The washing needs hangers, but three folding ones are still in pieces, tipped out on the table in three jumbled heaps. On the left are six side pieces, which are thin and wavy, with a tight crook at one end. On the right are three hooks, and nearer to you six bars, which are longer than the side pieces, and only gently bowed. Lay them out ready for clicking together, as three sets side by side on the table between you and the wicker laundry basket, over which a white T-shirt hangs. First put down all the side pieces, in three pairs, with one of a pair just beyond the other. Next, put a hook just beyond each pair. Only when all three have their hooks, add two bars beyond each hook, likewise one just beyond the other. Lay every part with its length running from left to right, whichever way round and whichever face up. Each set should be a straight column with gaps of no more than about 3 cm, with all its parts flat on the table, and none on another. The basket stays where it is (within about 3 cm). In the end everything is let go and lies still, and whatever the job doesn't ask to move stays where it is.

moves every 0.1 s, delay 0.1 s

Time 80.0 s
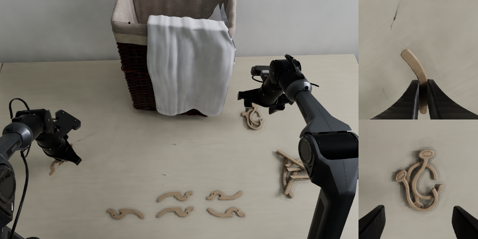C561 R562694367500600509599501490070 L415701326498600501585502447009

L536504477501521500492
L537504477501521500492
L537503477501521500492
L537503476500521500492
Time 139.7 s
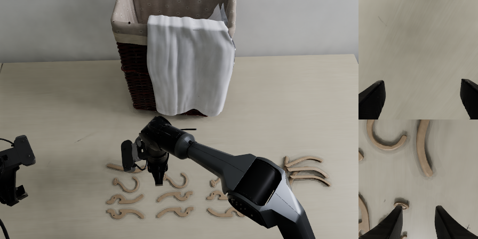C561 R485700320493600503491496600033 L392685302497600503556505417079

R542499504
R542499504
R543500504500501501500
R543500504
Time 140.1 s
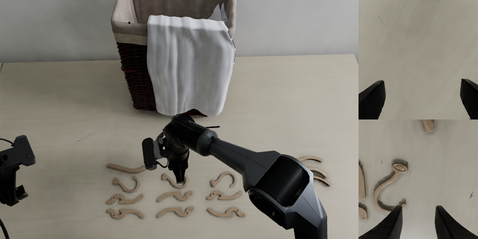C561 R500699322494600503491496599034 L392685302497600503556505417079

R541500503
R541500502499501501500
R542500502
R541500502499502501500
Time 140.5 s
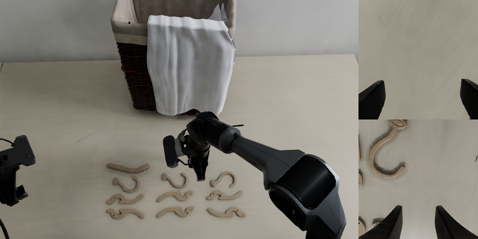C561 R513699323494600503491497600034 L392685302497600503556505417079

R542501502
R543501501500502501500
R542501501
R542501501500501500500
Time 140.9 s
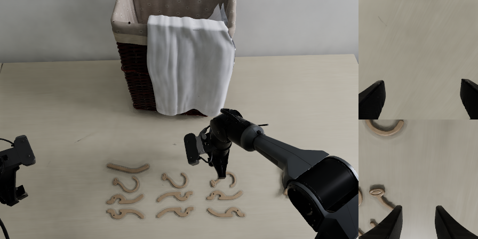C561 R528699325495600502493497600034 L392685302497600503556505417079

R543501502
R541501501
R543501501499501500500
R543501501
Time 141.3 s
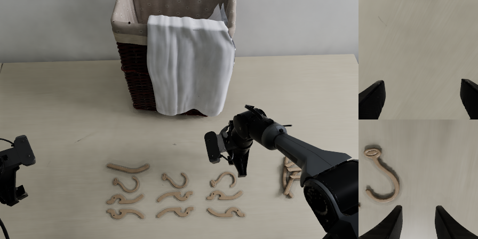C561 R541699326496600502493498600034 L392685302497600503556505417079

R542501500
R542501499
R543501499500501500500
R541501500
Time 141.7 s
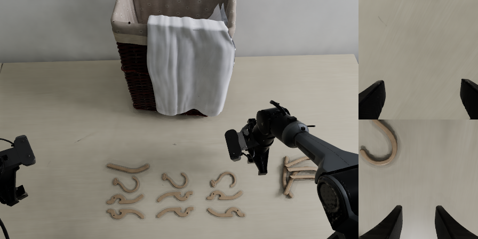C561 R555699328496600501494498600034 L392685302497600503556505417079

R542501500
R543501500500501500500
R542501499
R542501499499501500500
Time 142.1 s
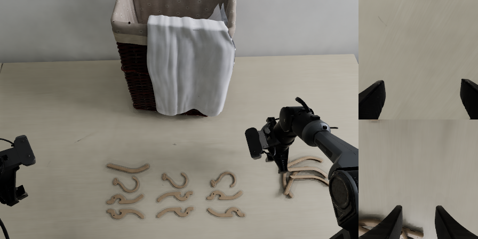C561 R569699329497600502495498600034 L392685302497600503556505417079

R543501500
R542501501499500499500
R542501500
R542501499
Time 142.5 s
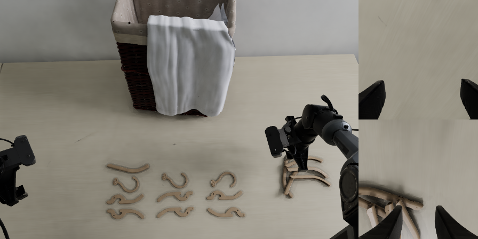C561 R582698330497600503496497600034 L392685302497600503556505417079

R540502499498500500500
R528502498
R523502498
R521502497498500500500
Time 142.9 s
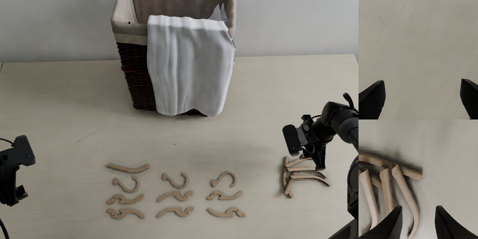C561 R594699332498600502497498600034 L392685302497600503556505417079

R520502497
R518501497
R514501497
R512502497
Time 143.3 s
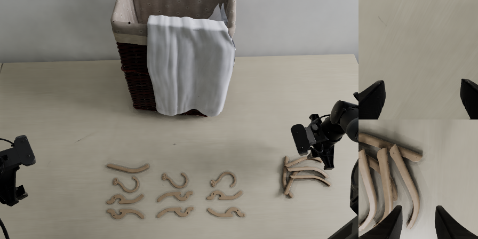C561 R600698332498600502497498600034 L392685302497600503556505417079

R511502497
R510502497
R510501497498500500500
R509501497
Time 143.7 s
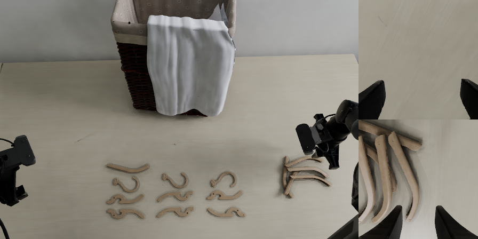C561 R603699332498600502497498600034 L392685302497600503556505417079

R506502496
R503502496
R501502496
R501502496
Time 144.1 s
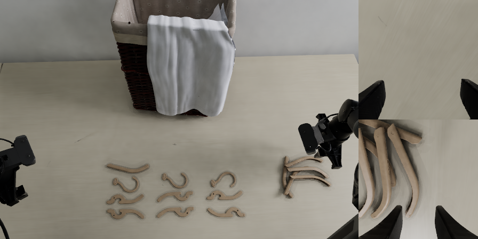C561 R605699332499600502497498600034 L392685302497600503556505417079

R501502496
R501502496
R501501496
R500501497
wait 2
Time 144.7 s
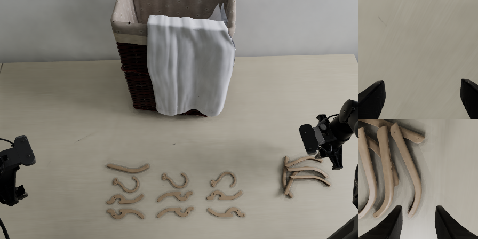C561 R605699332498600501497499600034 L392685302497600503556505417079

hold
R500513499500500500490
R500526499500500500490
R500536500500500500495
R501539502
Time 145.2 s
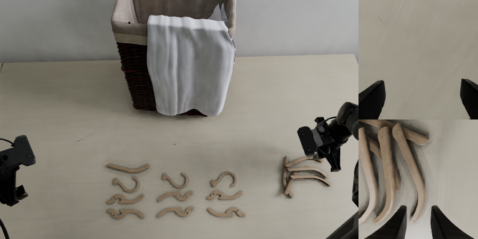C561 R605705331498600499497501600024 L392685302497600503556505417079

R501530503
R501520503
R501511502
R500507502
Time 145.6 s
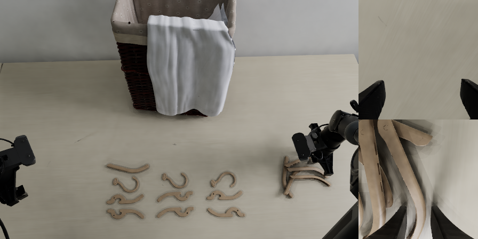C561 R605713331498600499497501600024 L392685302497600503556505417079

R500504501
R500503501
R500503500
R500503500
R500503500501500500486
R500502500501500500486
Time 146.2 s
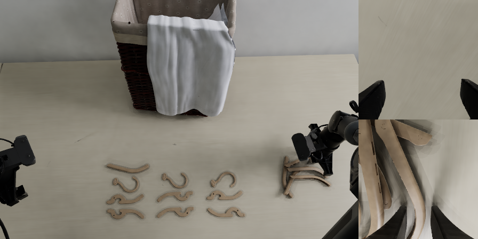C561 R605713332498600500497500600021 L392685302497600503556505417079

R499502499500501500492
R498502497
R499502497499501500487
R499501498499501500487
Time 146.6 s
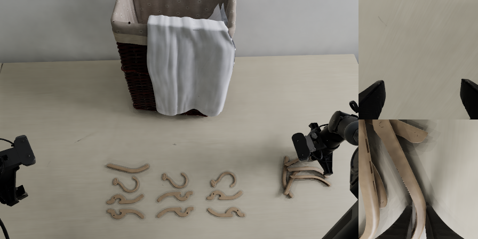C561 R606713332499600501496499600013 L392685302497600503556505417079

R498489498499501500488
R498476498
R498465498
R500457501
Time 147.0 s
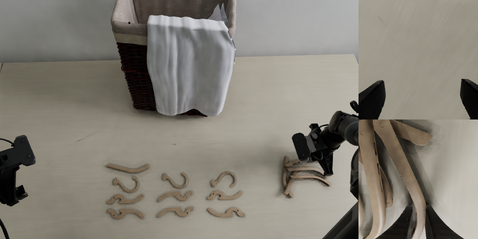C561 R605711331498600499498501600013 L392685302497600503556505417079

R501466505
R502476507
R502485507
R503488507503499499490
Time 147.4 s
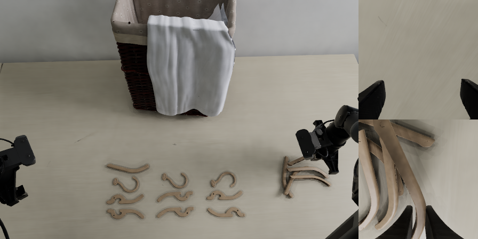C561 R604704329497600498498502600013 L392685302497600503556505417079

R503488508503499499490
R503488508503499499490
R502490506
R501494503
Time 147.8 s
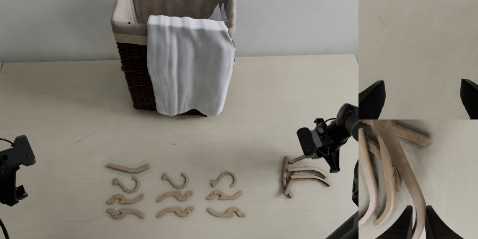C561 R605702331498600500498500600013 L392685302497600503556505417079

R500497501
hold
hold
hold
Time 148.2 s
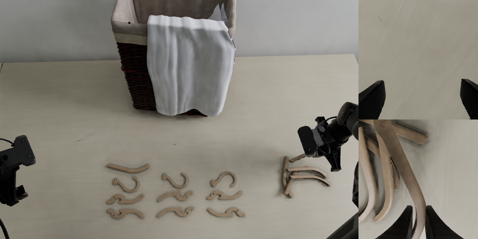C561 R605701331498600500497500600012 L392685302497600503556505417079

hold
R485500498
R471501495501501500490
R459502493502502501490
R454504493502503501490
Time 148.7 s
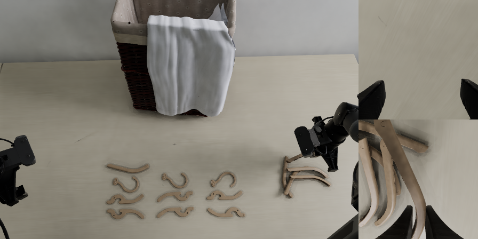C561 R601700330498600500496499600012 L392685302497600503556505417079

R454504494503504501490
R454503495503504501490
R454503496503504502490
R453503497503504502490
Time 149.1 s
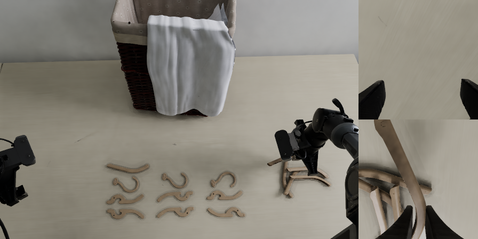C561 R586700328498600502497498600012 L392685302497600503556505417079

R453503497503504502490
R453503498502505502490
R453503498502505502490
R453503498502505502490
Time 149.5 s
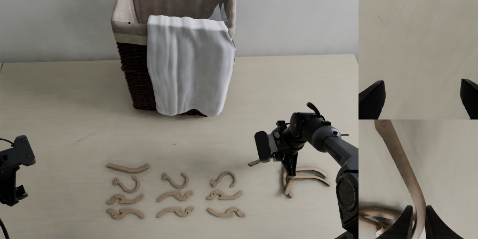C561 R570700327497600505500495600012 L392685302497600503556505417079

R453503499503504502490
R454503500503504502490
R455503500502504501490
R455503501502504501490
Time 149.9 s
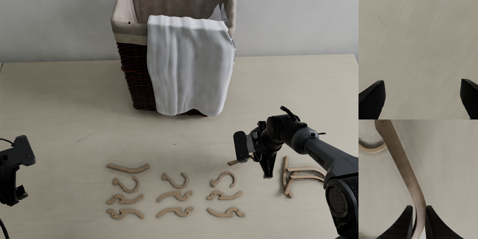C561 R557700327496600507503493600012 L392685302497600503556505417079

R455503504502503501490
R455503505503503501490
R455503506503503501490
R455503506503503501490
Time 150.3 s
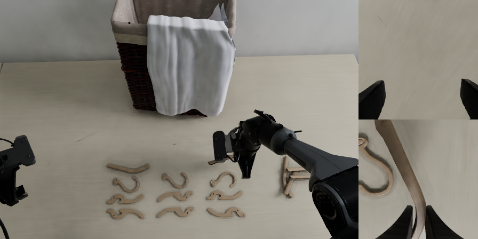C561 R542700327495599509505491599012 L392685302497600503556505417079

R455503506503503501490
R455503505502503501490
R455503505502503501490
R456503505502503501490
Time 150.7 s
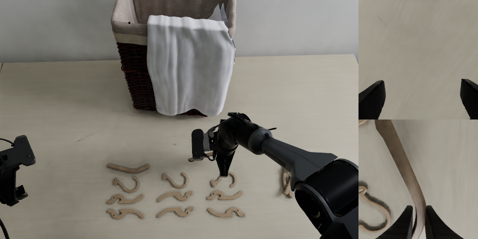C561 R525700329494599513508487599012 L392685302497600503556505417079

R456503504501503500490
R456503503501503500490
R456503503501503500490
R456503503501503500490
